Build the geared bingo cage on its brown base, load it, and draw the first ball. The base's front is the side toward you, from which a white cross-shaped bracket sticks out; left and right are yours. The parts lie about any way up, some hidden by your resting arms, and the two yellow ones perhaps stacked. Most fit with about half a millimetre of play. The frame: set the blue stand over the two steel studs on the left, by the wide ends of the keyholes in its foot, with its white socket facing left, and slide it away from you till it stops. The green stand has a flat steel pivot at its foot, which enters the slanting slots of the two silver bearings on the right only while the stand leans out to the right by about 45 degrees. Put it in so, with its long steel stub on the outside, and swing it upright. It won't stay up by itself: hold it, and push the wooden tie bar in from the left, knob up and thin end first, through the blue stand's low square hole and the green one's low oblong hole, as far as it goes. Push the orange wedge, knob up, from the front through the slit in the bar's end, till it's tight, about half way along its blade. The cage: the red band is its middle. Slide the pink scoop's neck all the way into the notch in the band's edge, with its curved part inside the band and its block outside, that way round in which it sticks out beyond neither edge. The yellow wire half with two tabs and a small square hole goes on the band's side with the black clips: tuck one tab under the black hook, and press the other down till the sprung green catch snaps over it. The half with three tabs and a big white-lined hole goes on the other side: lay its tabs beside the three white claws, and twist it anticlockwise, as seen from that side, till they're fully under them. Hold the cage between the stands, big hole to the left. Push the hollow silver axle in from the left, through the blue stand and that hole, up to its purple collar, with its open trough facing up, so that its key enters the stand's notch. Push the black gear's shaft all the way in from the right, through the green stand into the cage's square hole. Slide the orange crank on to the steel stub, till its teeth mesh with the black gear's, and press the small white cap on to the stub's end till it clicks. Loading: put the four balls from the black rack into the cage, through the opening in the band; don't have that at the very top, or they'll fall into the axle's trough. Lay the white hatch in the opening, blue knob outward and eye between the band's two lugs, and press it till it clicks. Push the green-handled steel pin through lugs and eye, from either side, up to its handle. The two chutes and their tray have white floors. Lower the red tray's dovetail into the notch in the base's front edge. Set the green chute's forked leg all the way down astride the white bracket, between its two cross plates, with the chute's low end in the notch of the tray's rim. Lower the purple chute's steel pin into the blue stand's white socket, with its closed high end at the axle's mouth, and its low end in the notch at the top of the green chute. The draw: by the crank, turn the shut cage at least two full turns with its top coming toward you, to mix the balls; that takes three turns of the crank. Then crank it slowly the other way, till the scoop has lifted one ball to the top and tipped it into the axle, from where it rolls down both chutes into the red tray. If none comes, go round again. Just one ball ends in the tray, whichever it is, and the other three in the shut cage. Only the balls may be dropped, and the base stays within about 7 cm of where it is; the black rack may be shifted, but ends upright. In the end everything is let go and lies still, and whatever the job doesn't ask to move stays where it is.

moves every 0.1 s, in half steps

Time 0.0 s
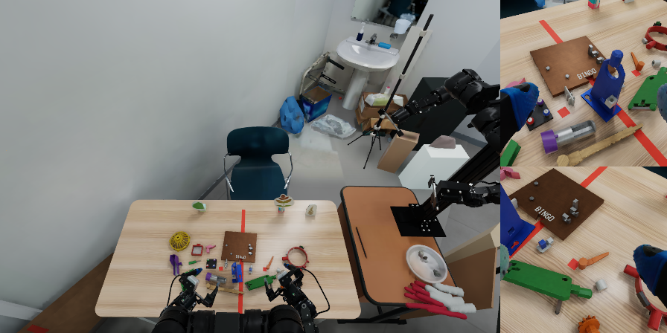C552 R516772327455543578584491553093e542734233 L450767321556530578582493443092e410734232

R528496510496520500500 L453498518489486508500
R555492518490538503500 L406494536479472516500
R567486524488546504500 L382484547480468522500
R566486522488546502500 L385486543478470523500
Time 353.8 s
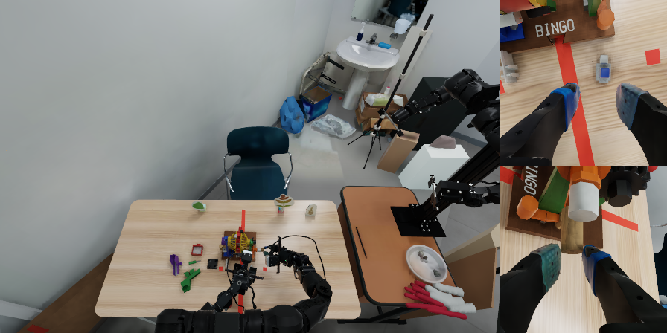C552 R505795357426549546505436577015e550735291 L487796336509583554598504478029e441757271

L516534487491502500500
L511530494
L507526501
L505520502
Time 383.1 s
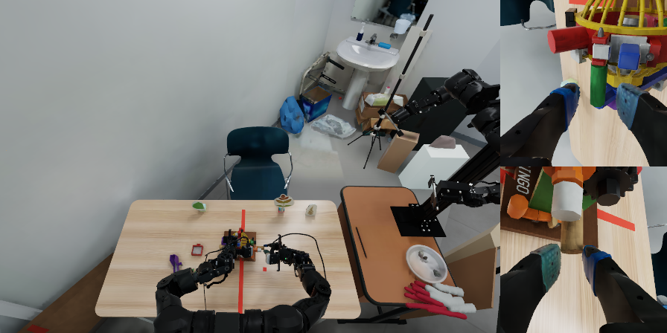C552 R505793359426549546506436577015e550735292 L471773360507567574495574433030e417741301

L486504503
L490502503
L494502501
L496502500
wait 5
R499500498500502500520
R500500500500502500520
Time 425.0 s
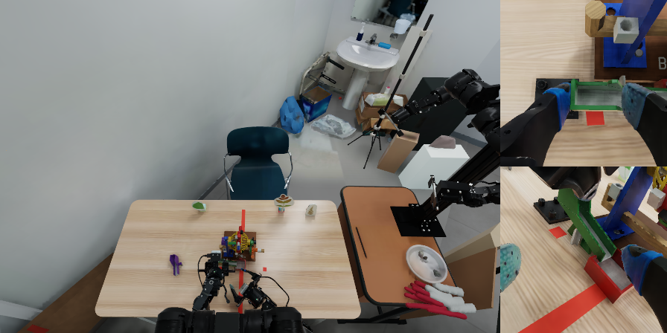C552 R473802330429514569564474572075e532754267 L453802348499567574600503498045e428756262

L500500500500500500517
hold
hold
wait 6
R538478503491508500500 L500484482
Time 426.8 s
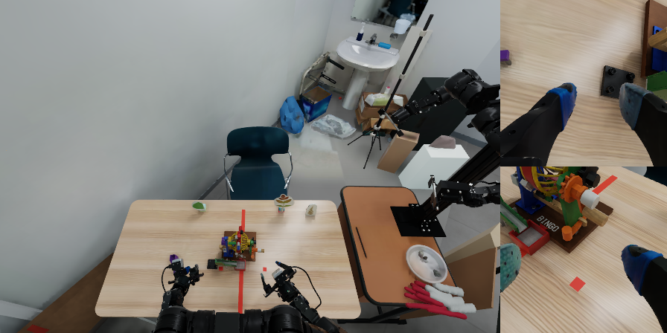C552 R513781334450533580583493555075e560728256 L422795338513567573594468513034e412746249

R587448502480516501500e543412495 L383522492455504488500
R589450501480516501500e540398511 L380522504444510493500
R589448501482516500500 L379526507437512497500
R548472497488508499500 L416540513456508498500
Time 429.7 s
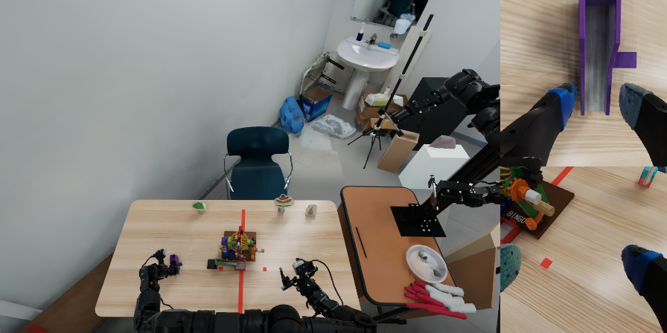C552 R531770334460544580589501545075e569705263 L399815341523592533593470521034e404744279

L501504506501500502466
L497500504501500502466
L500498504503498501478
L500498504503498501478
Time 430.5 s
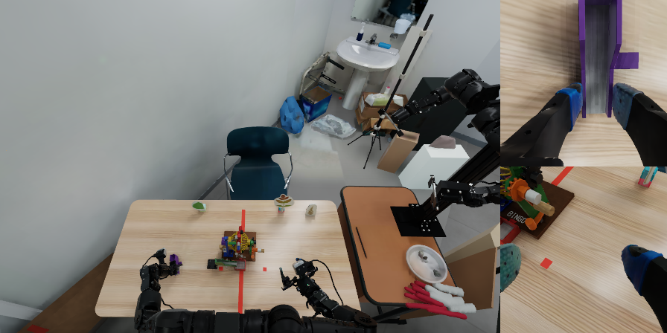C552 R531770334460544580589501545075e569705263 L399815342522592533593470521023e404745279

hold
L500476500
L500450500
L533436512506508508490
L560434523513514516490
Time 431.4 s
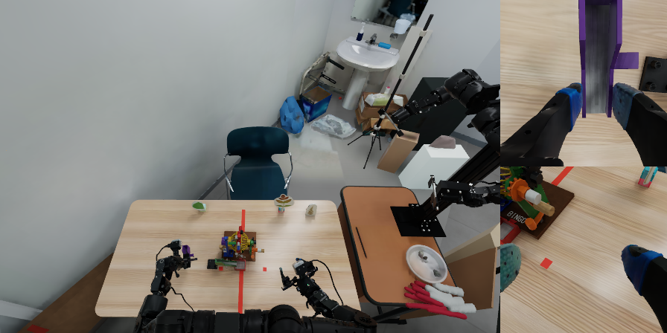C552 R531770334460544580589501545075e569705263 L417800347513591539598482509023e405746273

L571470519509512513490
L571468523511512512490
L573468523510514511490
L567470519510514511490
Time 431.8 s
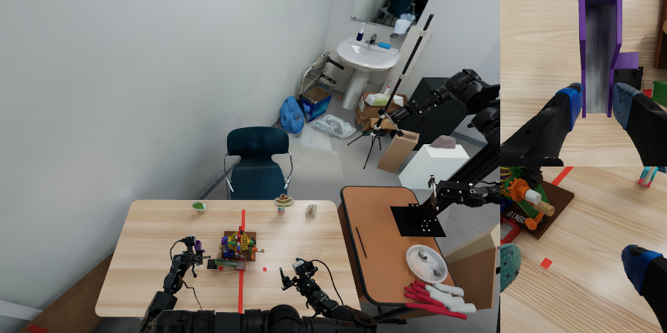C552 R531770334460544580589501545075e569705263 L430794351508590543600491501023e409748276

L557474518509510509490
L545480512506508506490
L537488510505506504490
L531494508505504504490
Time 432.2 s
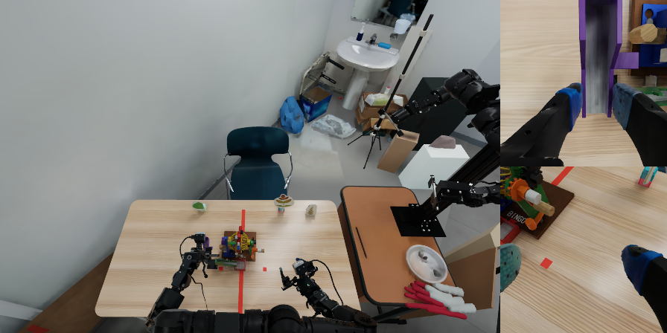C552 R531770334460544580589501545075e569705263 L439791353506588547600495496023e412749280

L528498506502504504490
L522498504
L515498503503504501490
L514500501
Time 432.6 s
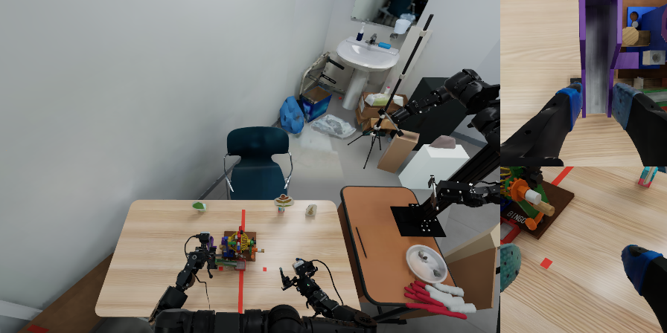C552 R531770334460544580589501545075e569705263 L443791354506588547600496494023e414750281

L515500503502502504490
L515500503
L511498503
L504500500
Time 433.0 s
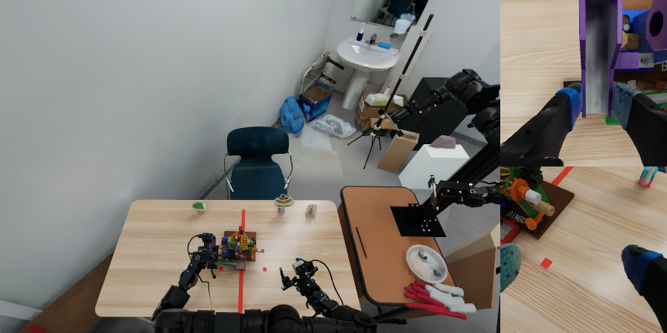C552 R531770334460544580589501545075e569705263 L446791354505587548600497494023e415750282

hold
L503500501
Le510506497
Le510504497
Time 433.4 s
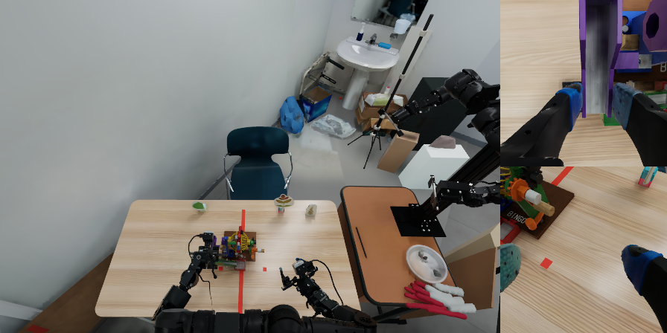C552 R531770334460544580589501545075e569705263 L446790355505587549600498494023e416751282

hold
L496504497
L497504499
hold
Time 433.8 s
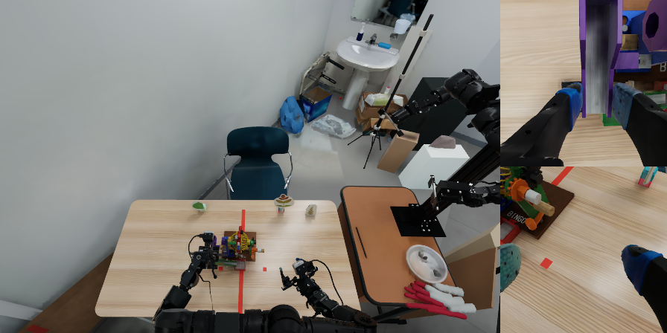C552 R531770334460544580589501545075e569705263 L446791355505587548600498493023e417751282

hold
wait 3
L500502500500502500490
hold
L500502500
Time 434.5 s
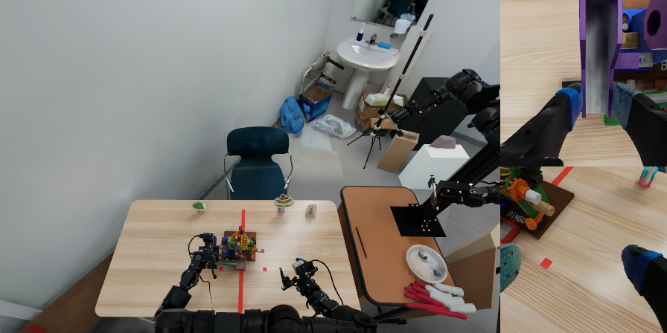C552 R531770334460544580589501545075e569705263 L446791355505587548600498493023e417751282

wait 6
L503502501
L505506502502500499490
L510506502
L515508499
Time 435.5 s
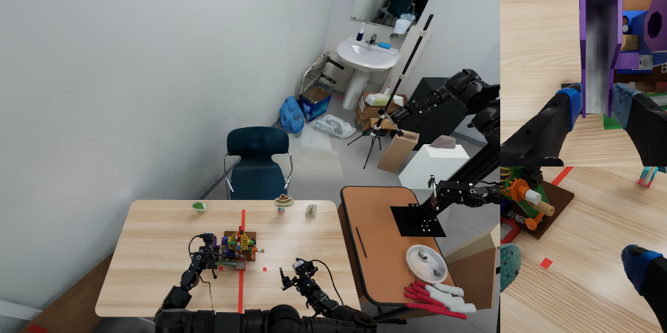C552 R531770334460544580589501545075e569705263 L447792355506587549600497493023e417751282

L513504500
L513504500
L513506500
L512506501
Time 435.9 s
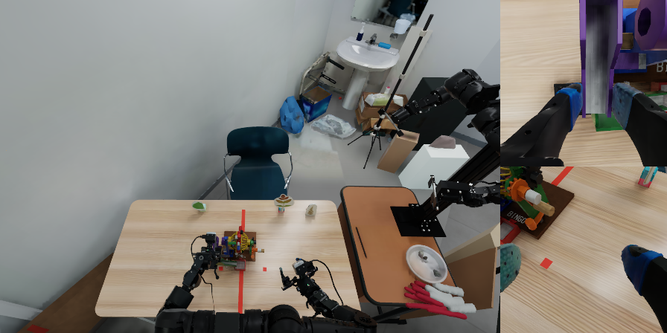C552 R531770334460544580589501545075e569705263 L449793355506587549600497492023e419752282

L512506501
L512506501
L512504501
L510502502e516506496
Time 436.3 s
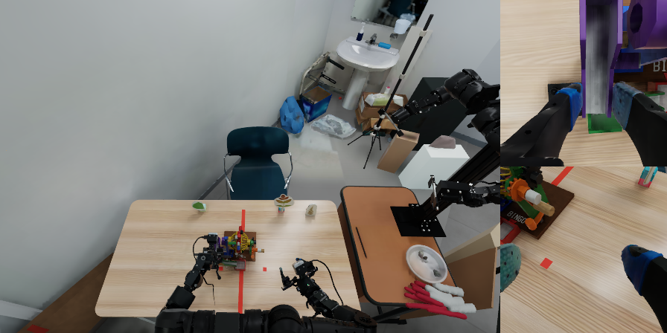C552 R531770334460544580589501545075e569705263 L451794355506587549600498492023e420752282

L510502502e516506496
L511504499
L506506499
L506504499
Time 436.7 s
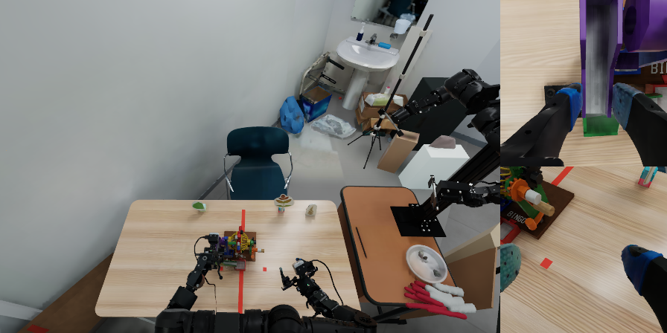C552 R531770334460544580589501545075e569705263 L452795355506587549600497493023e422753282

L506500499
L504500500
L504500500
L504498500
L504500500
hold
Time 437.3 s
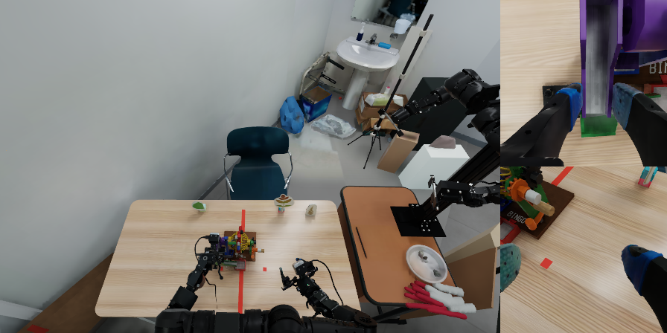C552 R531770334460544580589501545075e569705263 L452795355506587549600497492023e422753282

hold
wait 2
L502502499
L502504499
L502506499
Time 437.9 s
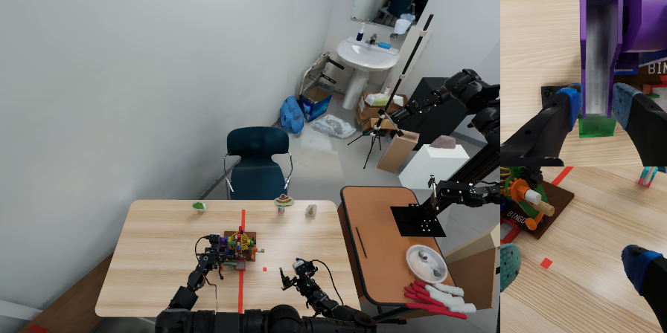C552 R531770334460544580589501545075e569705263 L453795355506587549600497493023e422753282

L502508499
L501510497
L501512497
L501514497
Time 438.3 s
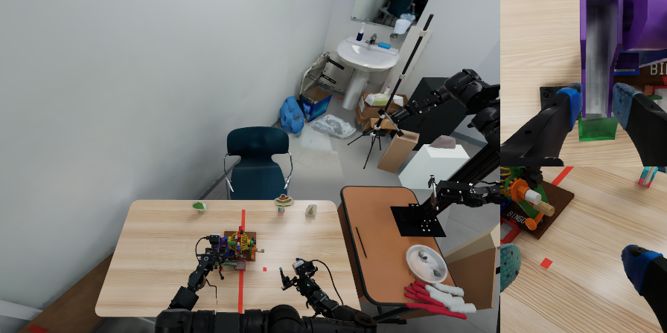C552 R531770334460544580589501545075e569705263 L453797355506587549600497493023e423753281

L499516498
L499512498
L499512498
L500514500
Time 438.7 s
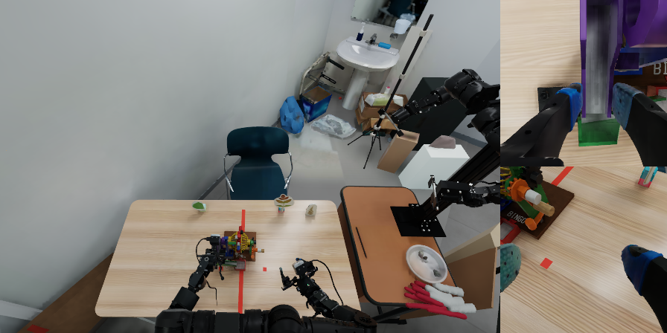C552 R531770334460544580589501545075e569705263 L453799355506587549600497493023e423754281

L499512498
L499508498
L500500500
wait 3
L501502497500500500520
L500502500500500500520
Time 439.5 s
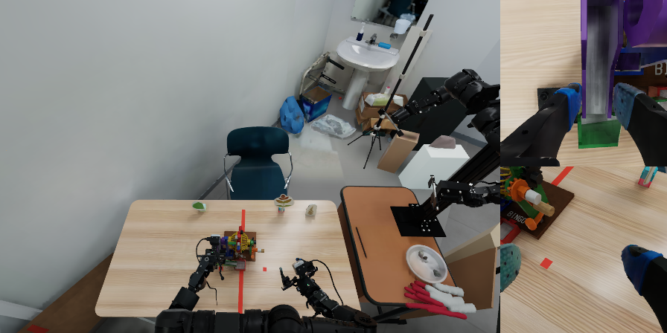C552 R531770334460544580589501545075e569705263 L453800355506587549600497493032e423754281

L500500500500500500516
hold
hold
hold
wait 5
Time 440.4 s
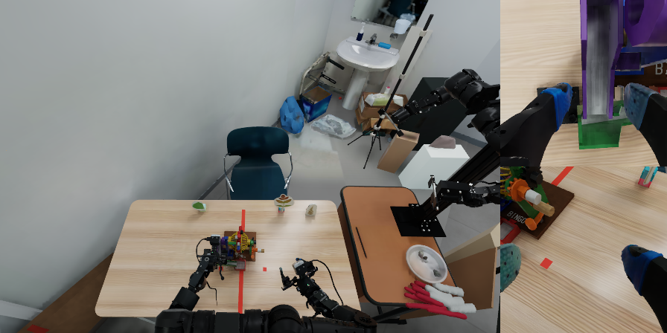C552 R531770334460544580589501545075e568706262 L453800355506587549600497493041e423754280

R489516513515482485461 L497484490
R475530525528462472461 L495466482
R478534536532462467476 L476442472514510497500
R478528543535458463494 L454430465527518495500
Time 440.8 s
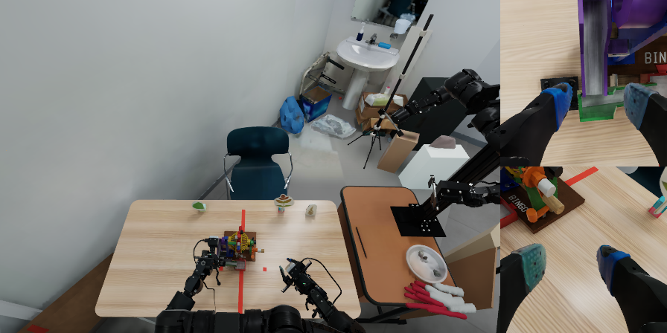C552 R525776338447540575572474564037e565720258 L451792350510584553599496488041e418752275

R477528542536458465500 L435434462537526492534
R475532538534456466500 L432434466545532490534
R475534538534456466500 L421440462544532493521
R476532540534458466500 L425442461543532491500
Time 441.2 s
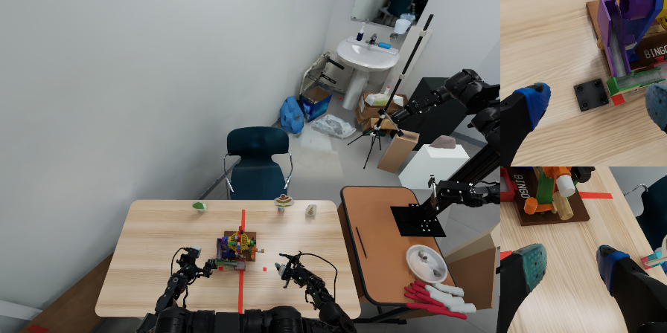C552 R519783343434538565538443573036e560732266 L437779344530562572594496465074e401742257

R473534539533458464500 L424444459543532491500
R474532541535456463500 L421448458541532492500
R467528540524472476500 L448476473521518498500
R463526542511488490500 L475500491
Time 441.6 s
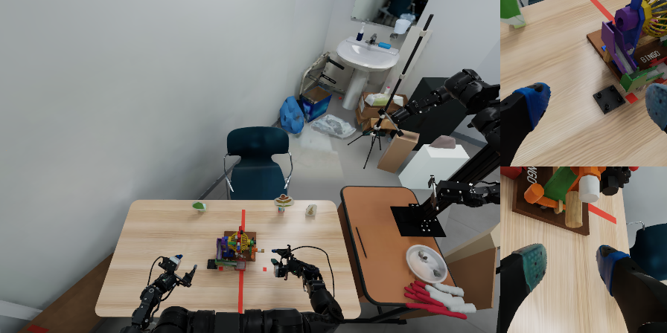C552 R513790350427541555507425566036e555738276 L425770338545543578586501450074e394729248

R471514527505494497500
R490504515
R501500506
R498500505
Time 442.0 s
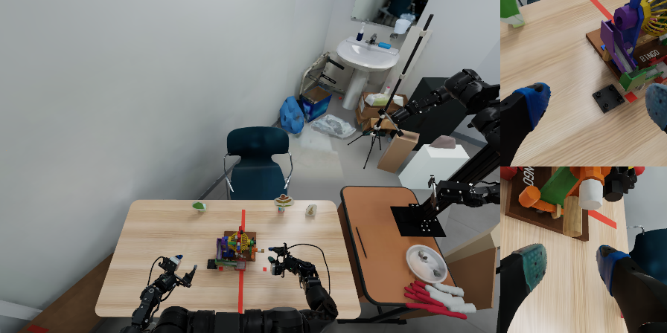C552 R510791352426541554506424565036e552740279 L425770337545543578586501449074e393729247

R497500504
R497498504
R497498504
R497498504
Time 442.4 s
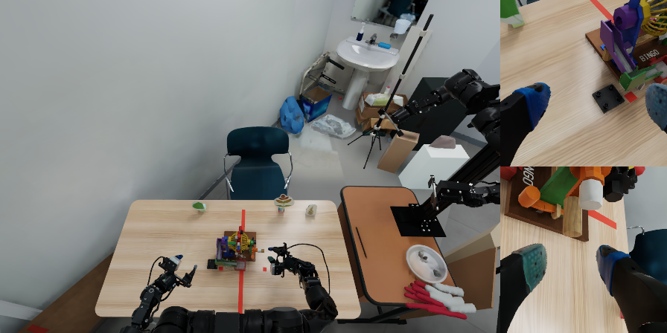C552 R510791352426541554506424565036e552740279 L425770337545543578586501449074e393729248

hold
hold
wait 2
R489504506
R485508510
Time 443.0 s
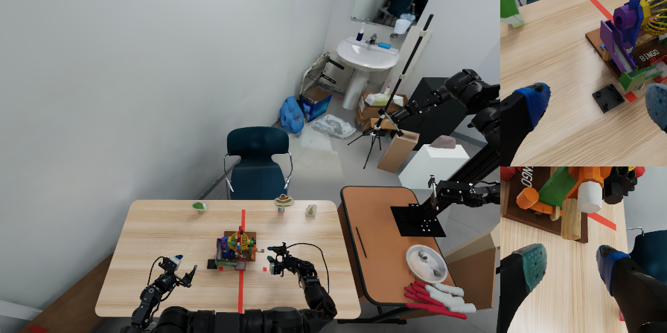C552 R509792353426540554505424564036e551740280 L425770337546543578586501449074e393729248

R481510512
R494506510
R496504509
R495506507
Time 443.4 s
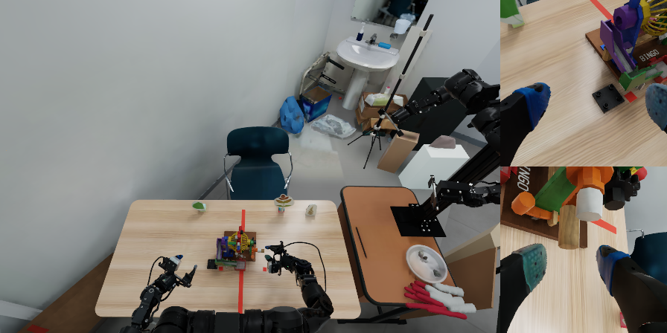C552 R506793355426540554505424564036e549741282 L425770337546543578586501449074e393729248

R489508508
R491508509
R492506511
R497504506501502497464
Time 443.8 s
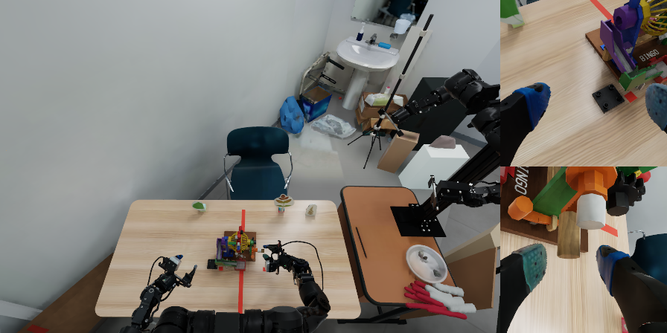C552 R504794356426540554505424564029e547742284 L425770337546543578586501449074e393729248

R499502503501502497464
R503502501500500500479
R500502500500500500485
R500500500500500500486
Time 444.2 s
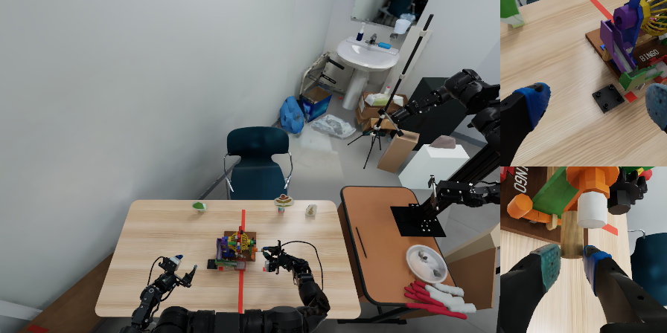C552 R505794356426540554505424564015e547743284 L425770337546543578586501449074e393729248

R500500500500500500486
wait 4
R501500493
R499502485
R497498472
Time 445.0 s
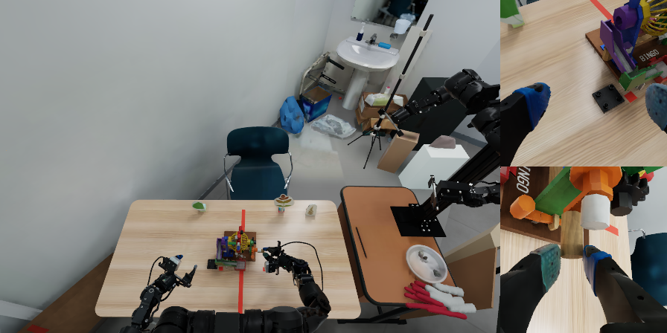C552 R504795355427541554504423564015e548742282 L425770337546543578586501449074e393729248

R496494463
R497486465
R498476470
R498468479
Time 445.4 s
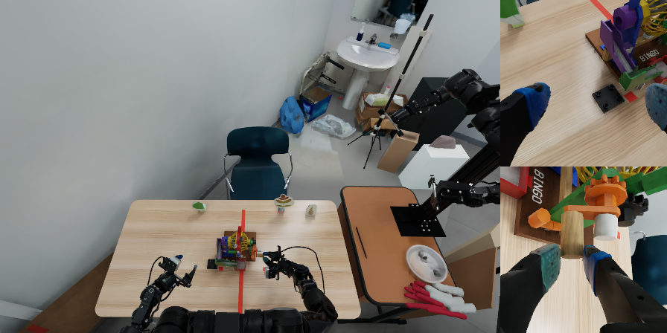C552 R504792349427541554504423564015e552740277 L425770337546543578586501449074e393729248

R497464486
R500462500
R499462507
R500466518
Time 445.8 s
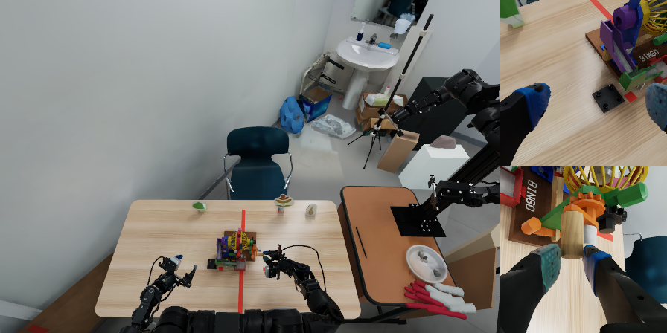C552 R504785348426542553504424565015e555737275 L425770337546543578586501449074e393729248

R502470526
R504476537
R505478545
R506492549
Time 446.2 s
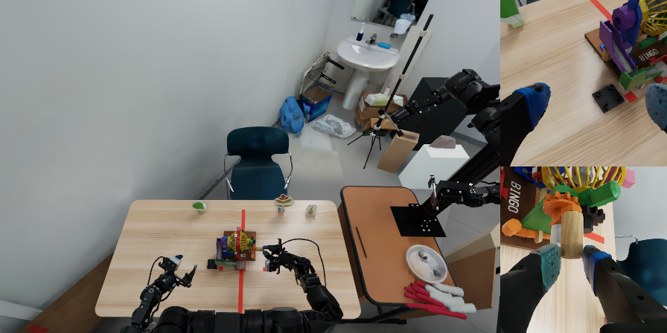C552 R504781354426540553504423564015e554737279 L425770337546543578586501449074e393729248

R505508543
R502520530
R501526524
R501534515
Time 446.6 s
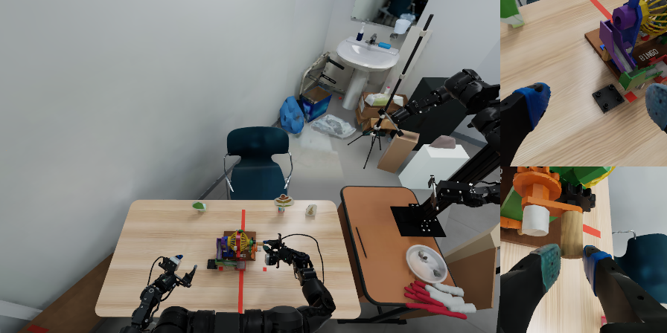C552 R505785361426540554505423564015e550740284 L425770337546543578586501449074e393729248

R501538506
R502538495
R500534487
R499528478
